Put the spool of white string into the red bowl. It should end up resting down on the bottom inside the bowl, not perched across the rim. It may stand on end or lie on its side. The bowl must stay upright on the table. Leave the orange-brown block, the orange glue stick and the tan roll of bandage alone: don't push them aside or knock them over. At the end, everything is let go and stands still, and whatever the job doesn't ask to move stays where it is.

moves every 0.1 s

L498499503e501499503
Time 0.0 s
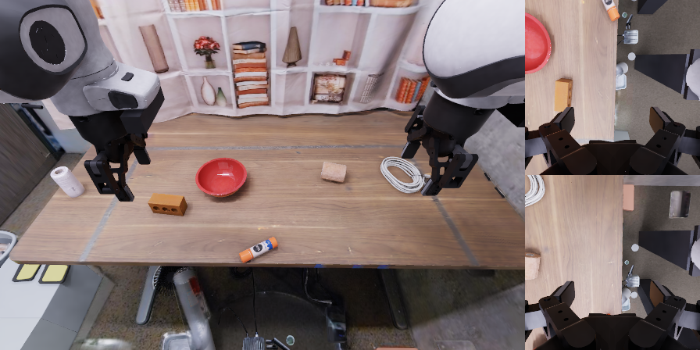C546 R573589329501600500500500400085e573504210 L446590325499600498503498400085e448504209

L494498511e502495511
L486495524e504490525
L475494540500500499500e506484543
L462496556e506479562
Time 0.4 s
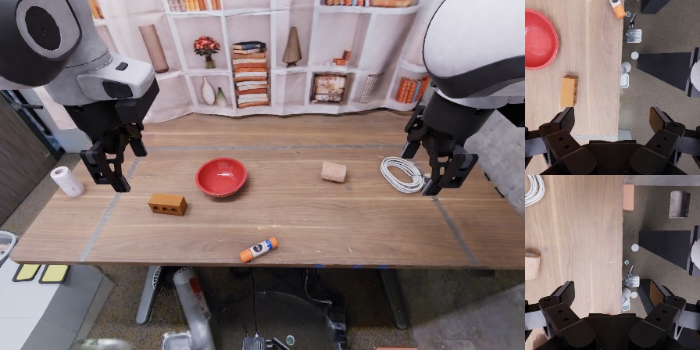C546 R573589329501600500500500400085e573504210 L442588330499600499503499400085e449502213

L449501570499501498500e502477581
L436508580e496479597
L424516586499501498500e488485608
L411526589e479494615
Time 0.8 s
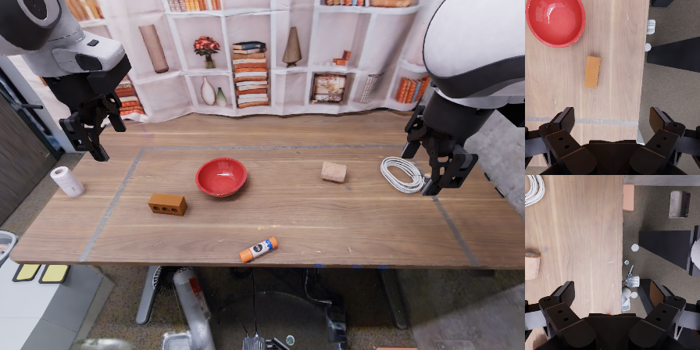C546 R573589329501600500500500400085e573504210 L423588349500600501504501400085e448498234

L400536587e469505617
L427530564e473508588
L422537559e467517585
L414543555e461525581
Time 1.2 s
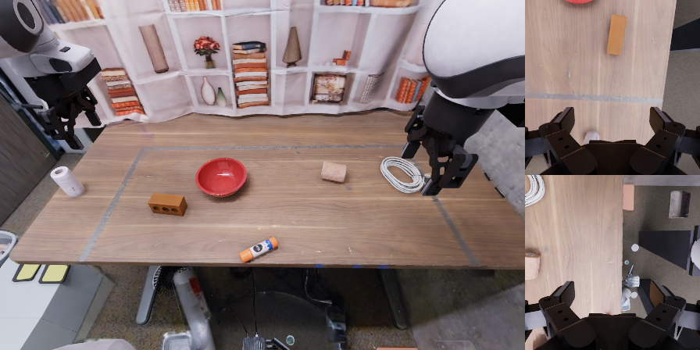C546 R573589329501600500500500400085e573504210 L397597366500600499504499400085e439499261

L399551552501501499500e453534581
L389560545e445543578
L392566536e443548570
L404566528501501499500e445550559
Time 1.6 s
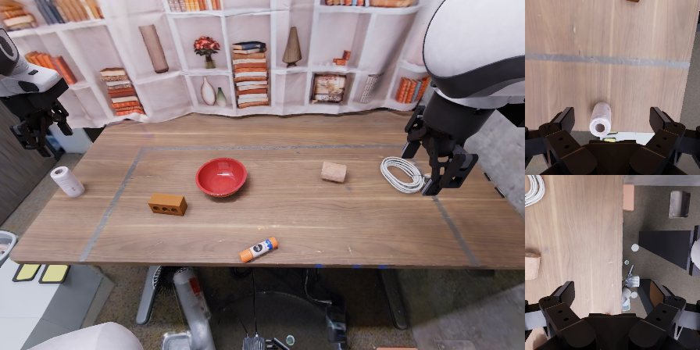C546 R573589329501600500500500400085e573504210 L365613374500600498504498400085e426509279

L421559523e452548547
L440547519e462541535
L461531516502502499500e474530523
L480516515502502499500e485519514
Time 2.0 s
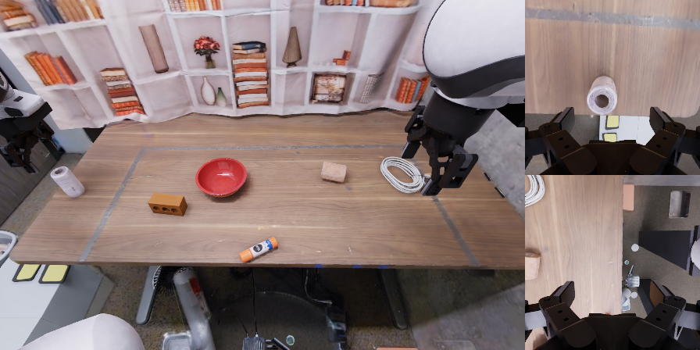C546 R573589329501600500500500400085e573504210 L346627375499600497504497400085e415519289

L492506513503502499500
L498501511503502499500
L501500508
L501501506
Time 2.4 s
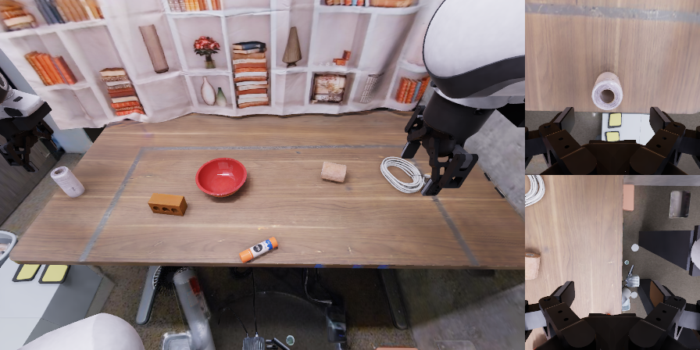C546 R573589329501600500500500400085e573504210 L345627377499600498503498400085e414521290

L501502505
L500503504
L499503503
L499502502
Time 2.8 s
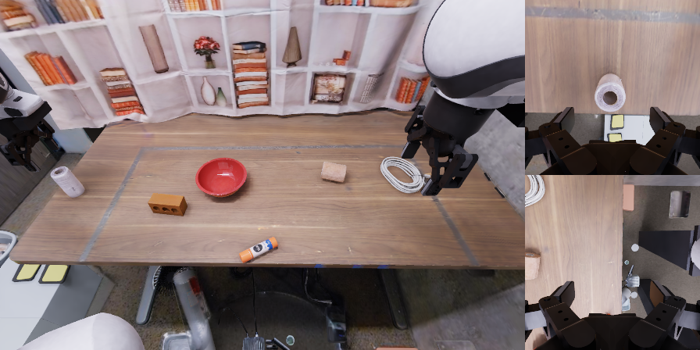C546 R573589329501600500500500400085e573504210 L345628378500600500502500400085e413521290

L499502501
hold
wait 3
L501513501
L502527501
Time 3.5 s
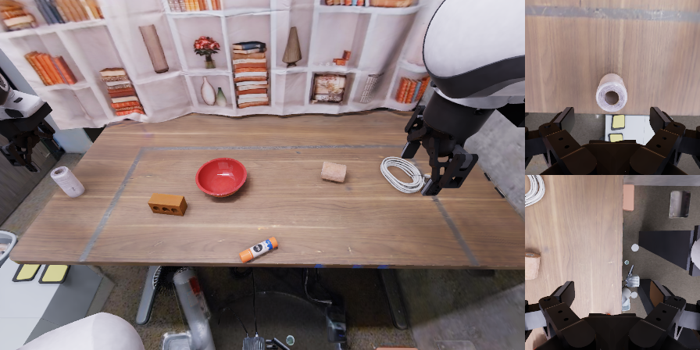C546 R573589329501600500500500400085e573504210 L345629379500600500502500400085e413522291

L503538501
L503541500
L503538498
L503530497
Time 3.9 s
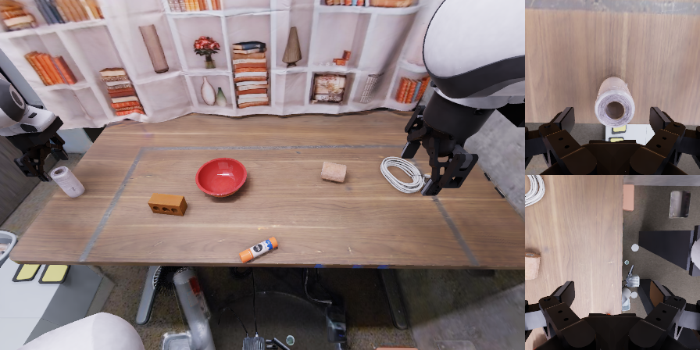C546 R573589329501600500500500400085e573504210 L345641380500600500502500400085e411526294

L503521497
L503515497
L503511497
L503509497
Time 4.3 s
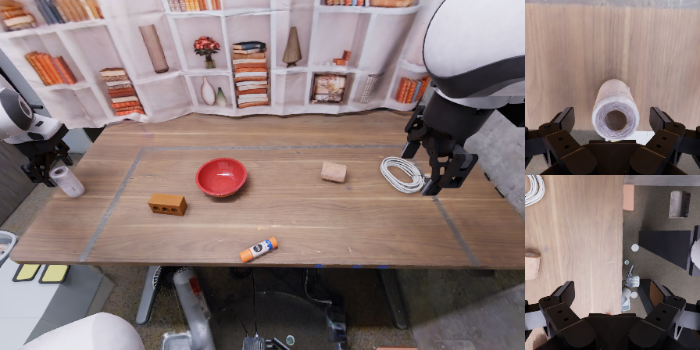C546 R573589329501600500500500400085e573504210 L345646380500600500502500400085e410529296

L503509497
L503510497
L503510497
L503509497
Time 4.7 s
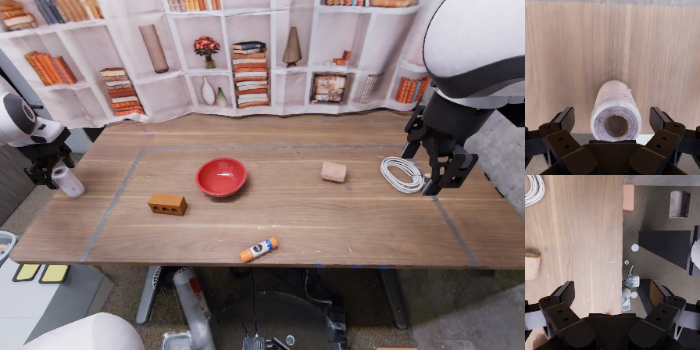C546 R573589329501600500500500400085e573504210 L345648380500600500502500400085e409530296

L503506497
L503503497
L503501497
L503500497
L503500497
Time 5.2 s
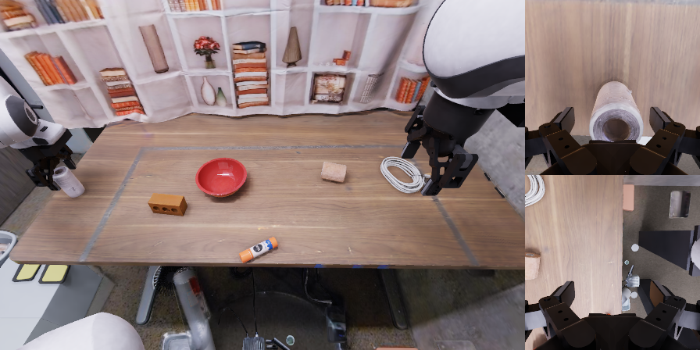C546 R573589329501600500500500400085e573504210 L345650380500600500502500400085e409530297

L503500497
L502499497
L502498497
L501497498
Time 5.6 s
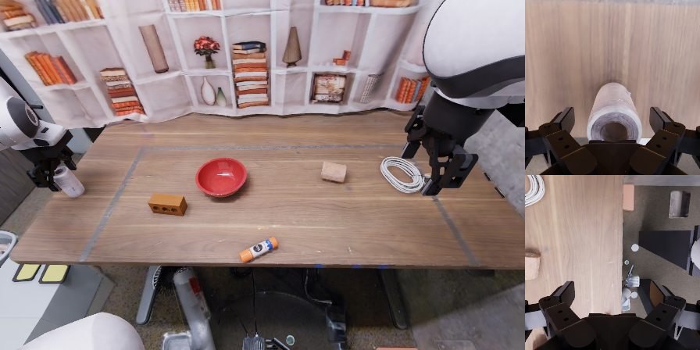C546 R573589329501600500500500400085e573504210 L345650379500600500502500400085e409530297

L501497498
L501496499
L501497499
L501498499
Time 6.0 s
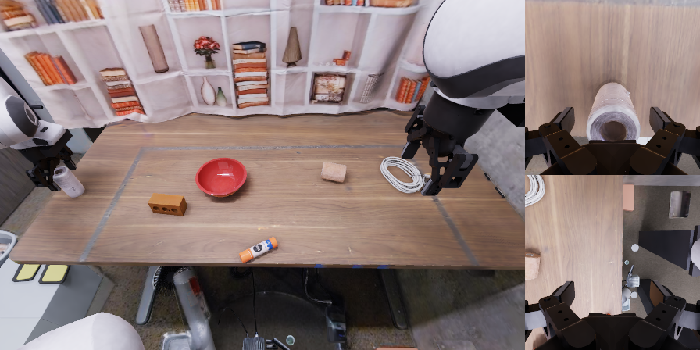C546 R573589329501600500500500400085e573504210 L345649379500600500502500400085e409530296

hold
hold
hold
hold
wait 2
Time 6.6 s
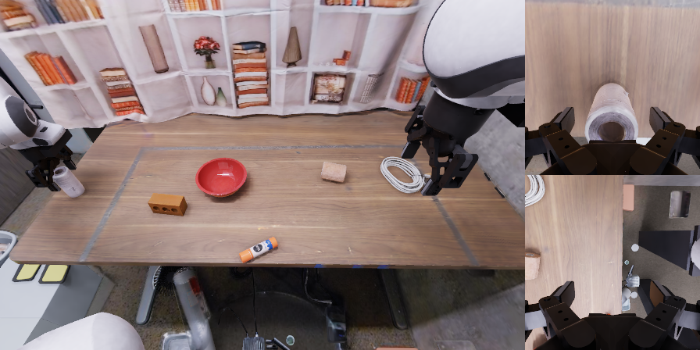C546 R573589329501600500500500400085e573504210 L346649379500600500502500400085e409529296

L500501501500499500460
L500501501500499500460
L499501501500499500460
L499501501499500500460
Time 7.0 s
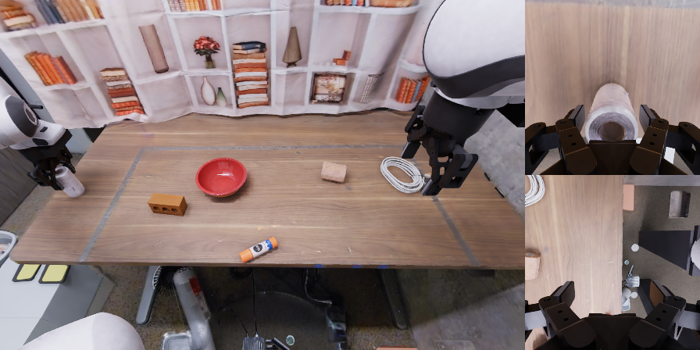C546 R573589329501600500500500400085e573504210 L346649379500600500503500400058e409529296

L499501501499500500460
L499501501499500500460
L499501500499500500460
L499501500499500500460
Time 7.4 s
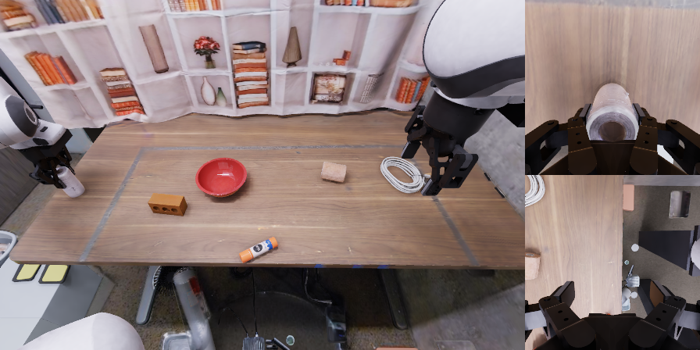C546 R573589329501600500500500400085e573504210 L346649379500600500503500400045e409529296

L499501500499500500460
hold
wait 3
L499484500
L499466500
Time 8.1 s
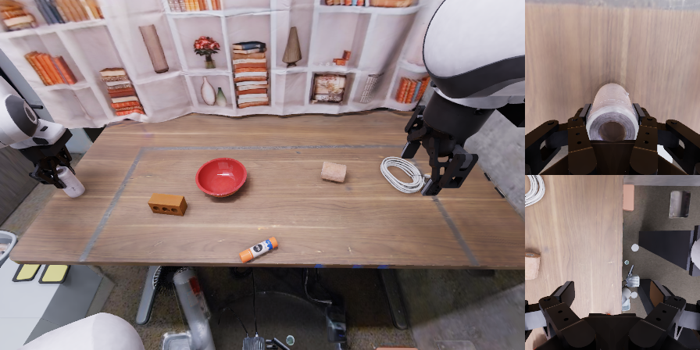C546 R573589329501600500500500400085e573504210 L346649379501600499503499400045e410529296

L511448501
L523433501
L537439499
L546451496
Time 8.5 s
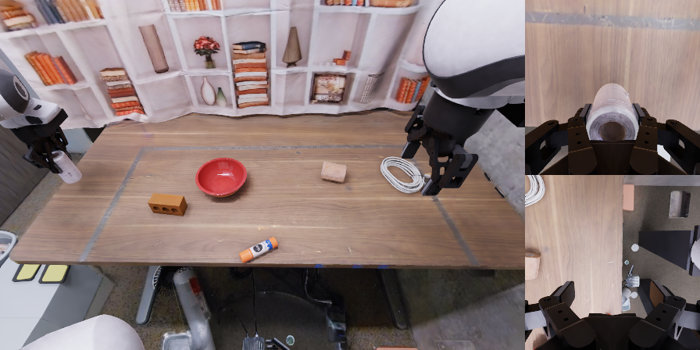C546 R573589329501600500500500400085e573504210 L351633382501600500503500400045e414523293

L550466492
L540480488
L540487487
L541489487
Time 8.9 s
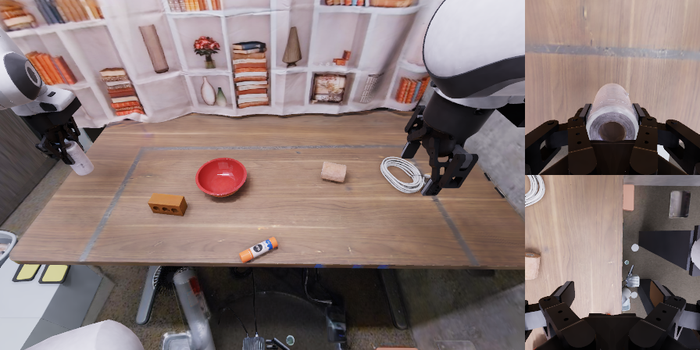C546 R573589329501600500500500400085e573504210 L364628383502600499503499400045e420517290

L546489488
L538489490
L540489491501501503490
L541490492502501503490
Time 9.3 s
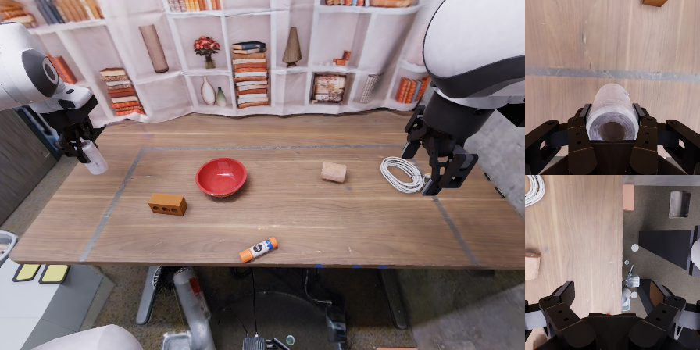C546 R573589329501600500500500400085e573504210 L376626383502600498503498400045e425514288

L546492492502501503490
L537493493503501503490
L539494494503501503490
L540494494503501503490
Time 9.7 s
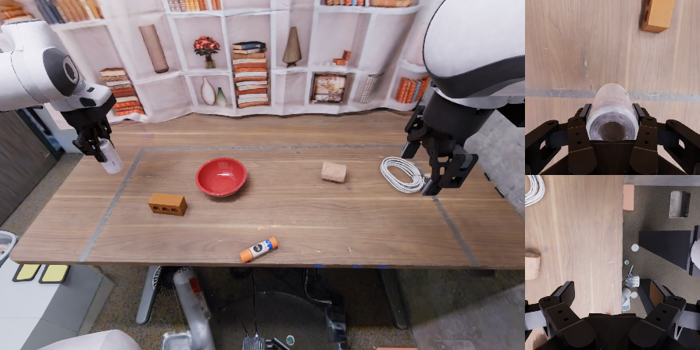C546 R573589329501600500500500400085e573504210 L388626384503600497504497400045e429512286

L544495494503501503490
L536495494503501503490
L537495494503501503490
L538496495503501503490
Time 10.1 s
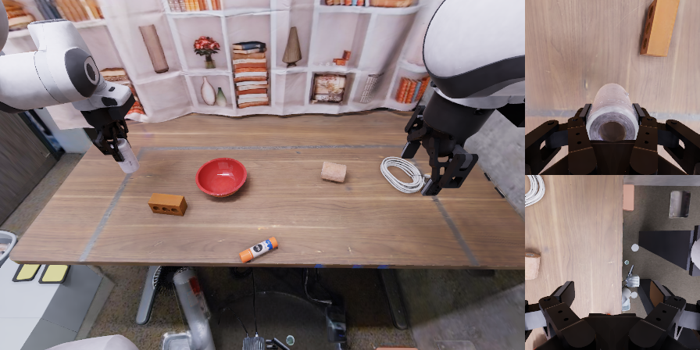C546 R573589329501600500500500400085e573504210 L401626384503600497504497400045e433510285

L542496495503501503490
L535496495503501503490
L537497495503501503490
L538497496503501503490
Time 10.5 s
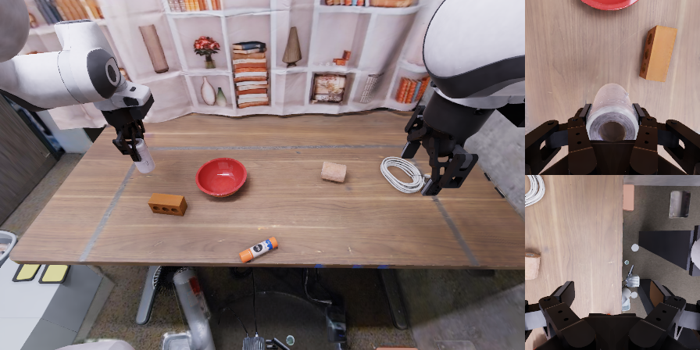C546 R573589329501600500500500400085e573504210 L413626385502600497504497400045e436509284

L542498496504501503490
L534497496504501502490
L536498496504501502490
L537498496503501502490
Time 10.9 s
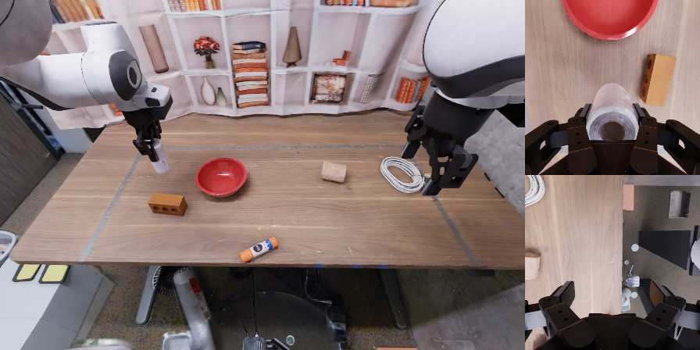C546 R573589329501600500500500400085e573504210 L425627386502600497504497400045e439508284

L541498497503501503490
L534498497504501503490
L536498497504501503490
L537499497504501502490
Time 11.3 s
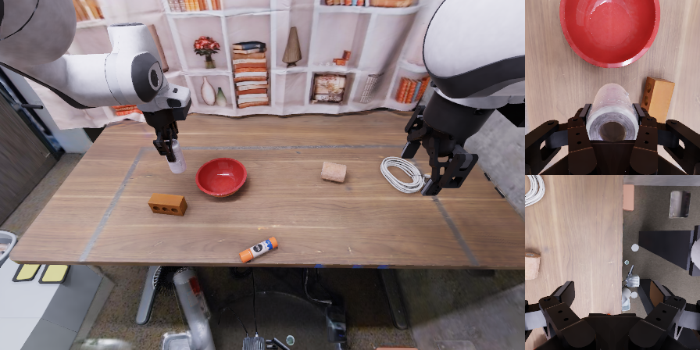C546 R573589329501600500500500400085e573504210 L437628387502600497504496400045e442508284

L541500497504501502490
L533499497504502502490
L535500498504502502490
L535501499504501502490
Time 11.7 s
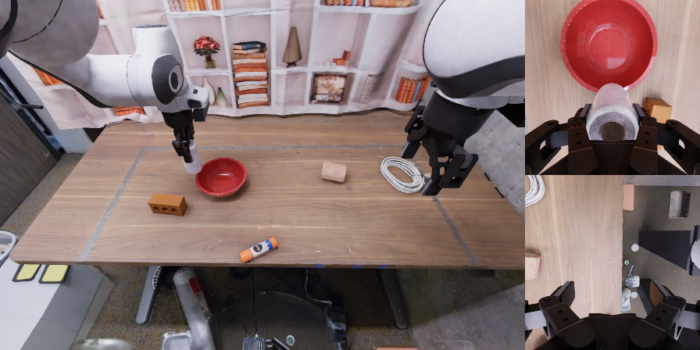C546 R573589329501600500500500400085e573504210 L449629387502600497504497400045e445508285

L535501500504501502490
L533502501504501502490
L522502501503501501490
L517503502503501501490
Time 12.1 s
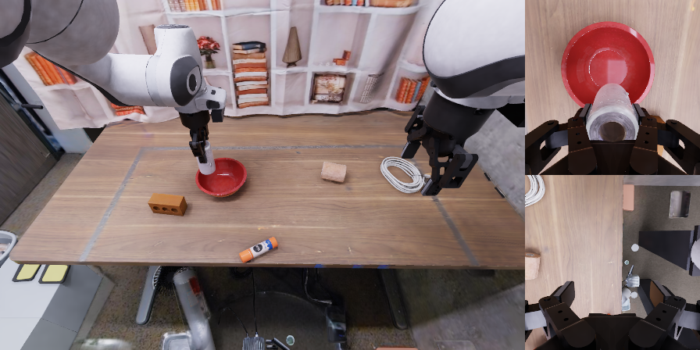C546 R573589329501600500500500400085e573504210 L459629386501600497504497400045e447508285

L514503503503501501490
L513503504504501501490
L514502505504501501490
L513501505504501501490
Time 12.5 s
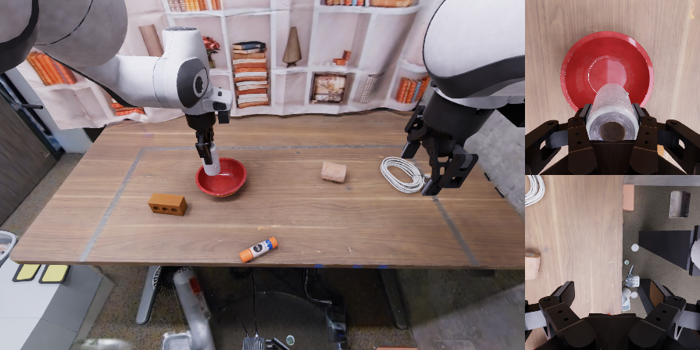C546 R573589329501600500500500400085e573504210 L463630386501600497504497400045e448509285

L512501505504502501490
L511500506503502501490
L510501506503501501490
L510500506503501501490
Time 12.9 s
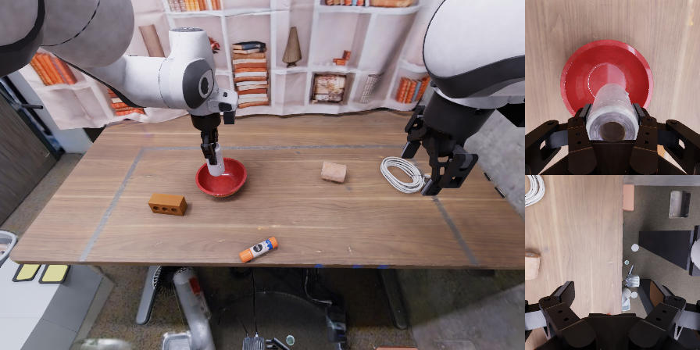C546 R573589329501600500500500400085e573504210 L466630386501600497504497400045e449509286

L507500506503501501490
L504500506503501501490
L502499506503501501490
L501499506503502501490
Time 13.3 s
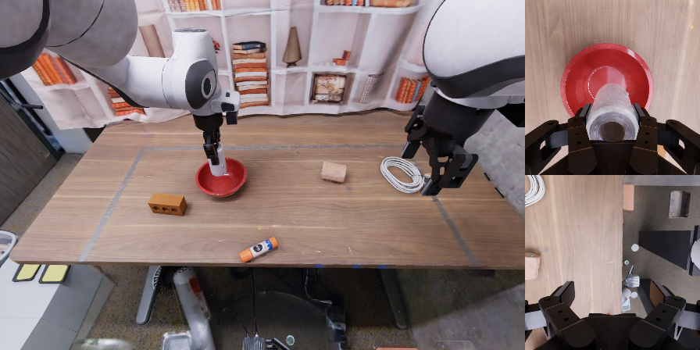C546 R573589329501600500500500400085e573504210 L467631386501600497504497400045e449509286

L501499506503502501490
L501499505503502501490
L501499505503501501490
L501500503
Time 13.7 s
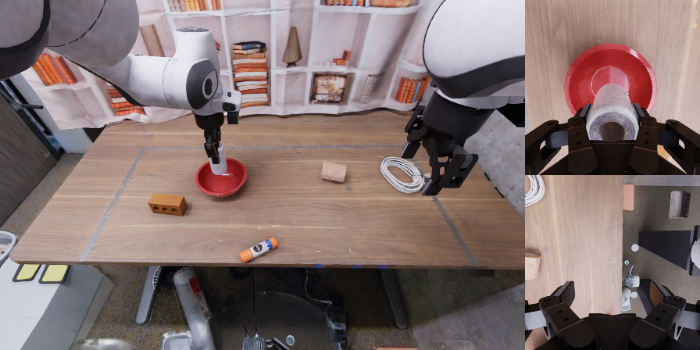C546 R573589329501600500500500400085e573504210 L467630387500600499503499400045e449509286

hold
hold
L498501499
L498500499
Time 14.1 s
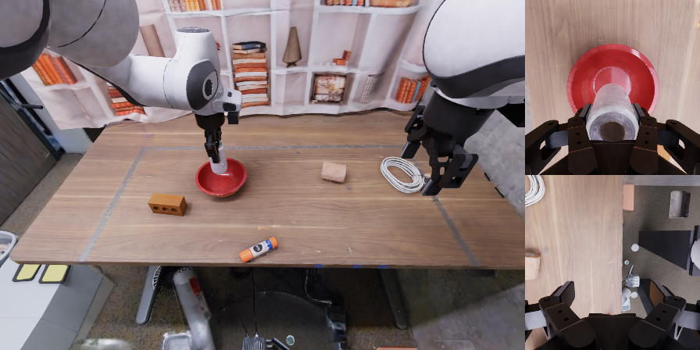C546 R573589329501600500500500400085e573504210 L467630388500600500503500400045e449509286

L499500498
hold
L500500498
L500500498
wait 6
L500511500
L500522500
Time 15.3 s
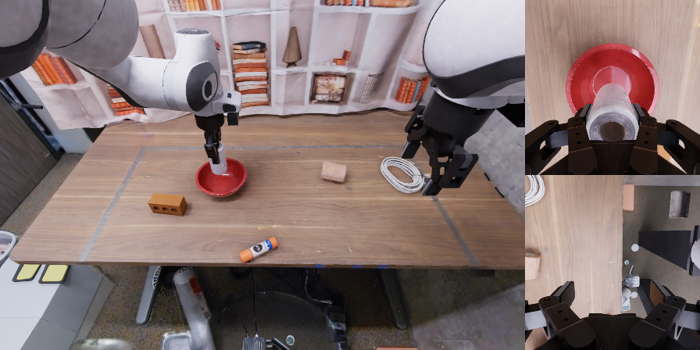C546 R573589329501600500500500400085e573504210 L467631388500600500503500400045e449509287

L500523500
L500528501
L500528502
L500526503
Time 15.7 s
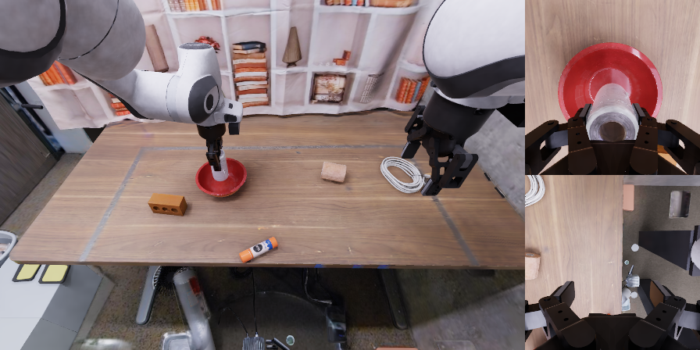C546 R573589329501600500500500400085e573504210 L468638387500600500502500400045e449511289

L500523504
L499520504
L499514504
L498512504
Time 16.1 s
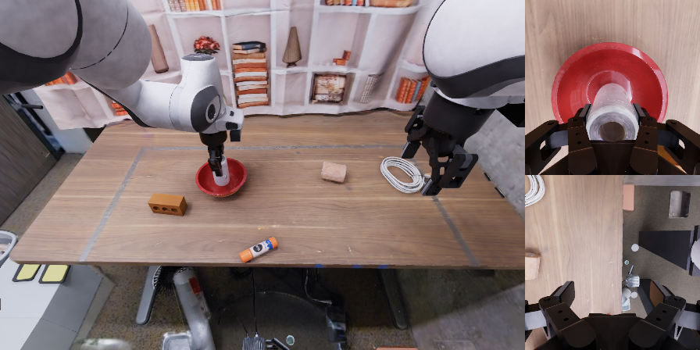C546 R573589329501600500500500400085e573504210 L468643387500600500502500400045e449513292

L498511504
L498512504
L498513504
L498513504
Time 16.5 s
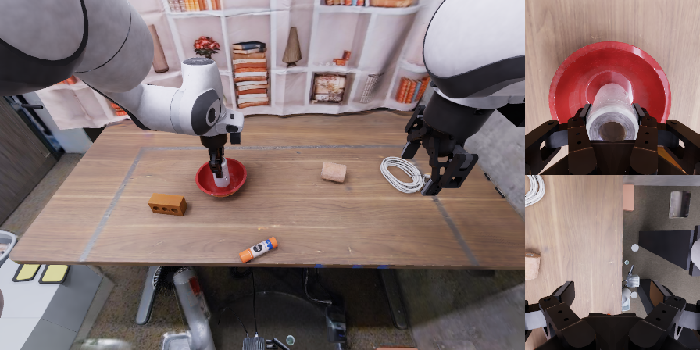C546 R573589329501600500500500400085e573504210 L468645387500600500502500400045e449514293

L498511504
L498508504
L499505504
L499504504
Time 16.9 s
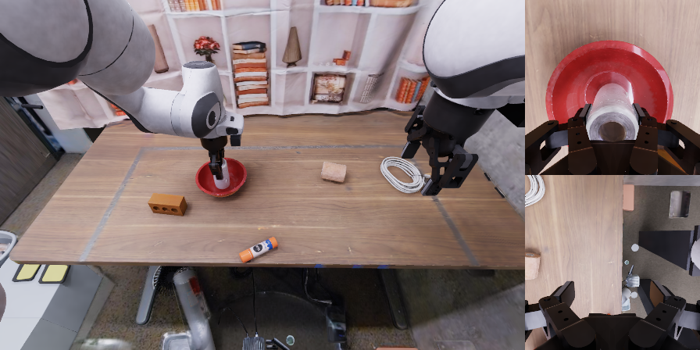C546 R573589329501600500500500400085e573504210 L468647387501600500502500400045e449515294

L499503504
L499503504
L500503504
L501502504
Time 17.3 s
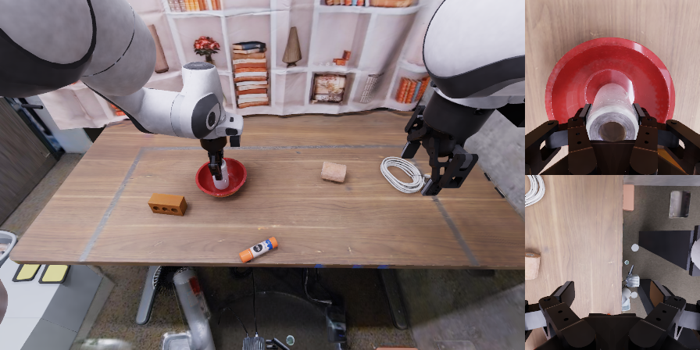C546 R573589329501600500500500400085e573504210 L467648387500600500503500400045e449515294

L501501503
L501500502
hold
hold
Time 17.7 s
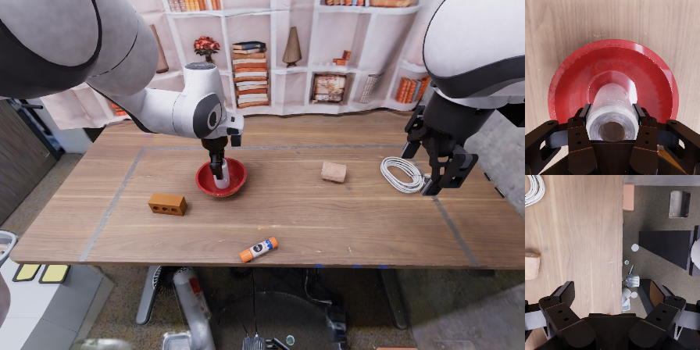C546 R573589329501600500500500400085e573504210 L468648388500600500503500400045e449515295

hold
hold
hold
L500500499500500500540
L500500499500500500540
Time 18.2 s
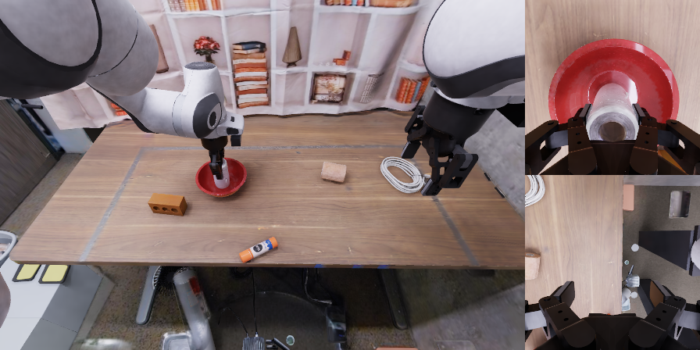C546 R573589329501600500500500400085e573504210 L467648388500600500503500400049e449516295

L500500499500500500540
L500500499500500500533
L500500499500500500524
L500500499500500500515
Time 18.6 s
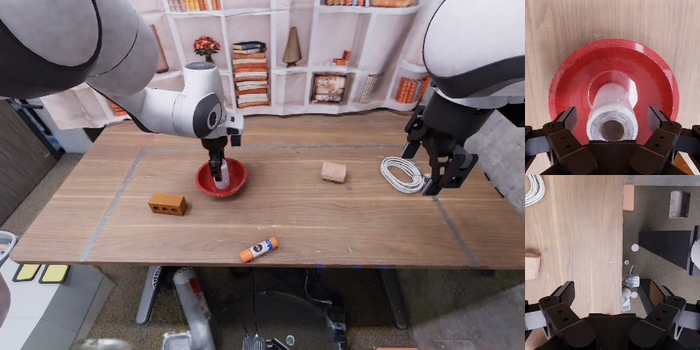C546 R573589329501600500500500400085e573504210 L467648388500600500503500400082e449515295

L500500499500500500505
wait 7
L500486499
L500473499
L500455498
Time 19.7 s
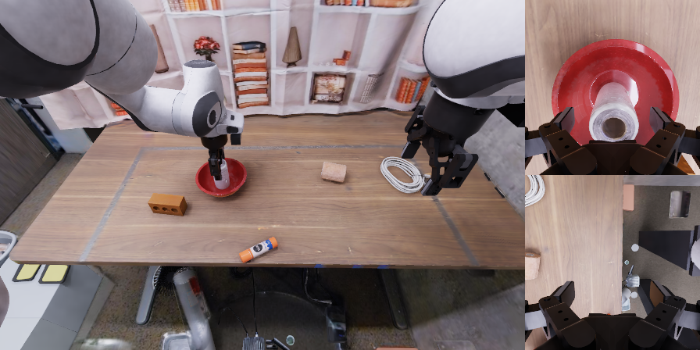C546 R573589329501600500500500400085e573504210 L467646389500600501503501400085e449514294

L500441497
L501432496
L502430495
L503449494498500498500
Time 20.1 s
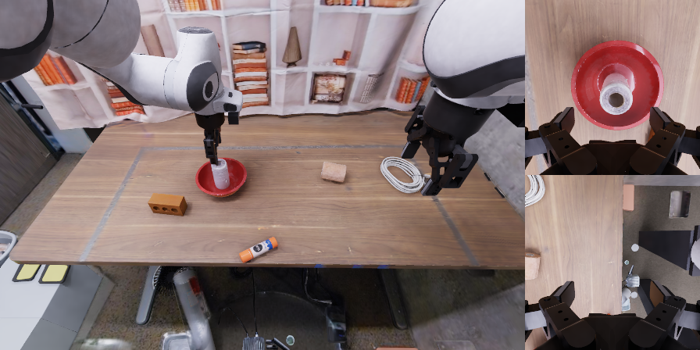C546 R573589329501600500500500400085e573504210 L467628389497600502503502400085e450509286

L503470494498500497500
L504489493497501497500
L504499494497501496500
L504502494496501496500
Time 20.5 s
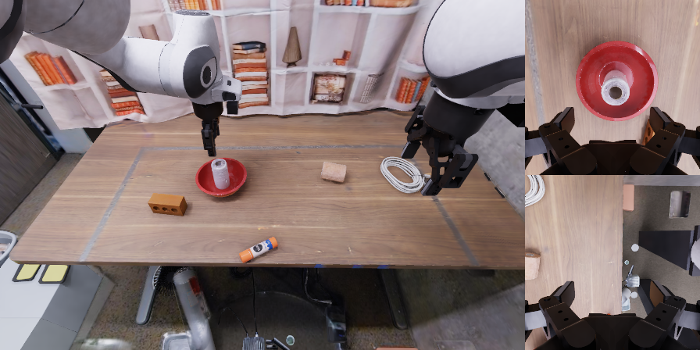C546 R573589329501600500500500400085e573504210 L467622389497600502503502400085e450507282

L504502495497501496500
L503501497498501497500
L502500499
hold
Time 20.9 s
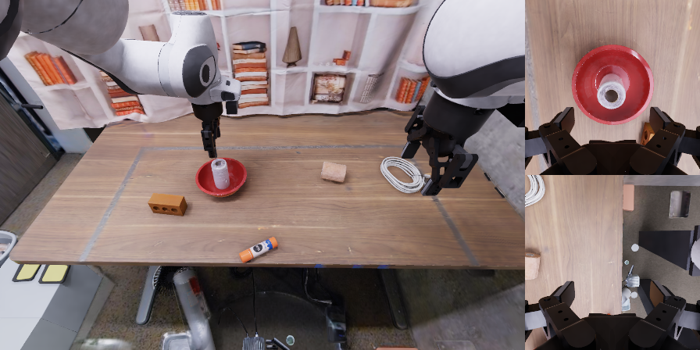C546 R573589329501600500500500400085e573504210 L467623388500600500503500400085e449507282

hold
hold
hold
hold
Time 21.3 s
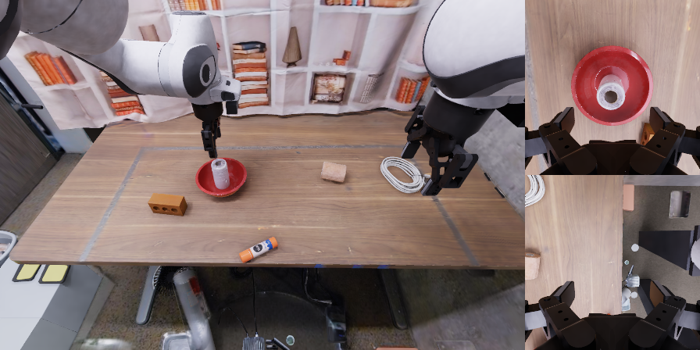C546 R573589329501600500500500400085e573504210 L468623388500600500503500400085e449507282

hold
hold
hold
hold
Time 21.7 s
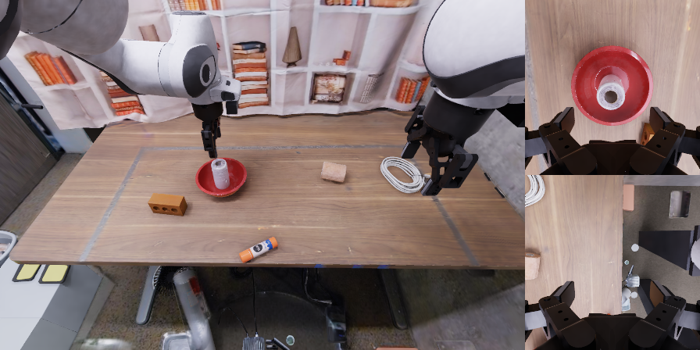C546 R573589329501600500500500400085e573504210 L468623388500600500503500400085e449507282

hold
hold
hold
hold
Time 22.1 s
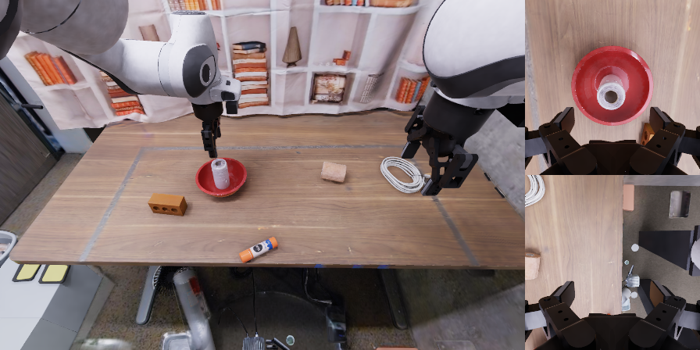C546 R573589329501600500500500400085e573504210 L468623388500600500503500400085e449507282

done
